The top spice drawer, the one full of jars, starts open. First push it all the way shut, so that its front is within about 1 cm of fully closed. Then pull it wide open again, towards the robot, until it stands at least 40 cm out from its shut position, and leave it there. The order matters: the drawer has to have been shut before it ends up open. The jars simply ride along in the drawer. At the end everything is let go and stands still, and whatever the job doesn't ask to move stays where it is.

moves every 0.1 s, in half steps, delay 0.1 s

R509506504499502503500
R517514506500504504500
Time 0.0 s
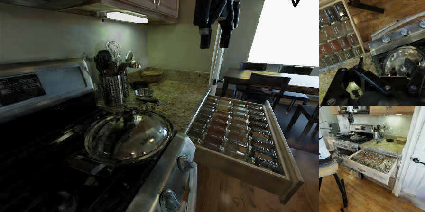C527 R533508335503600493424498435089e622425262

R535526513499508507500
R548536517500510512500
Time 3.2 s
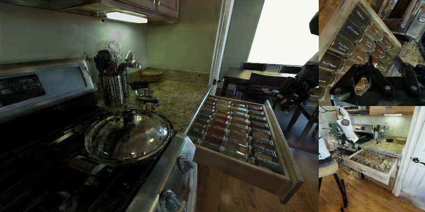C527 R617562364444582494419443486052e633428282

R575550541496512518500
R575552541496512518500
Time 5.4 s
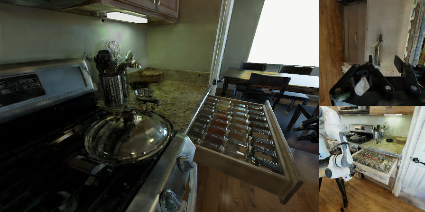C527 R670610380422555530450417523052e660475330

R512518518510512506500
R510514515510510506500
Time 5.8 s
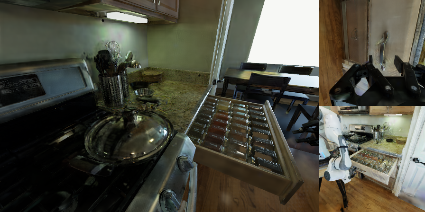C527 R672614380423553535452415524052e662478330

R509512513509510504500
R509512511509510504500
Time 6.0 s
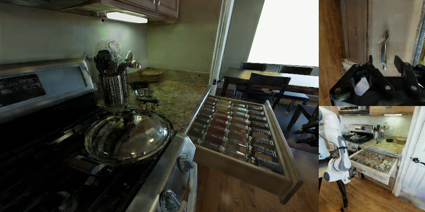C527 R672615381424553537453415524052e663479330

R509508511508508502500
R506502511508504502500
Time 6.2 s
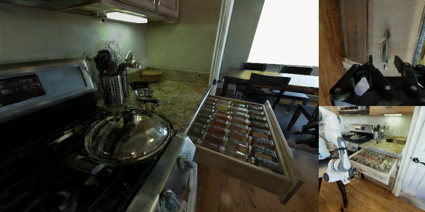C527 R672616381424552539454415524052e664480330

R506498511507504501500
R505496513505502502500
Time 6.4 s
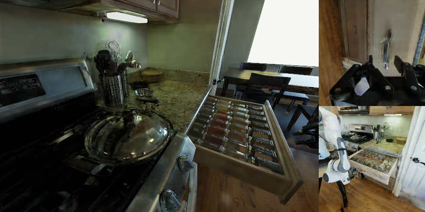C527 R672617380424552539454414524052e664480330

R504496511505502502500
R503496510505502502500
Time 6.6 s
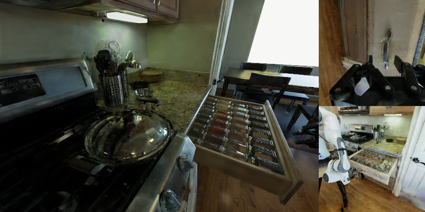C527 R673617381424551540454414524052e664481330

R503498505
hold
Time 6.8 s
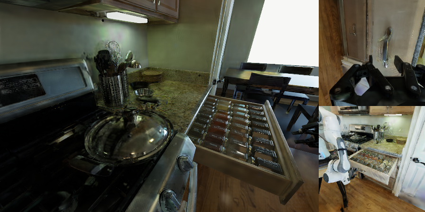C527 R673616382424551541455414523052e665481330

hold
hold
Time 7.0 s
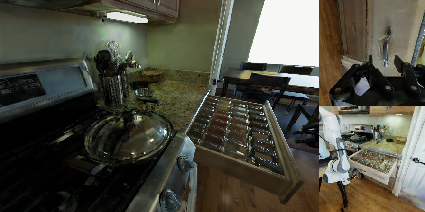C527 R673616382424550542455414522052e665481330

hold
hold
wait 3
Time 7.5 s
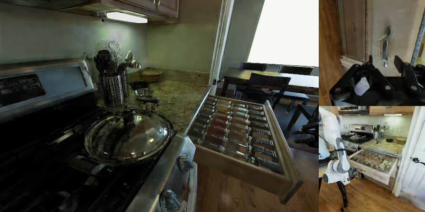C527 R673616382424550542455413522052e665481330

R484502504500500500487
R469506510500500500487
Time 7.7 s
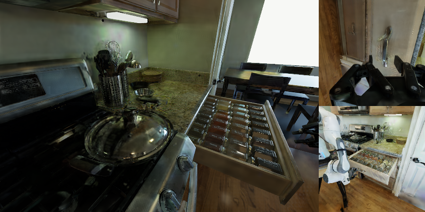C527 R673616382424550542455413522051e665481330

R454510516500500500481
R450514516499500498491
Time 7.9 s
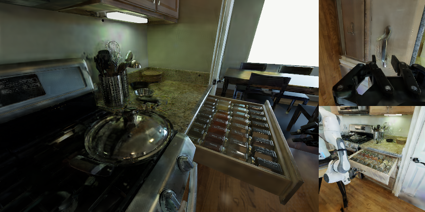C527 R671616383424549542456413521039e665481330

R452516513498500496492
R461518508496500493500
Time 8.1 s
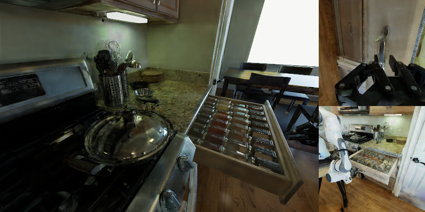C527 R667617385423547543458412521030e664482331

R470514503496502493500
R477514499496502493500
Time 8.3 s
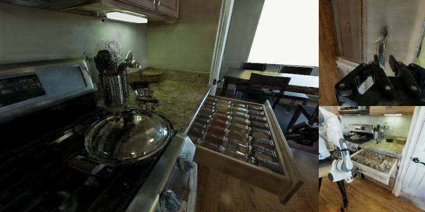C527 R664618387423547542457412521030e663482331

R480512497496502493500
R482514496496502493500
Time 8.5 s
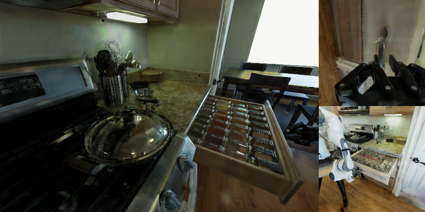C527 R663618388423547542457412521030e662482332

R482514496497502495500
R480514497497500495500
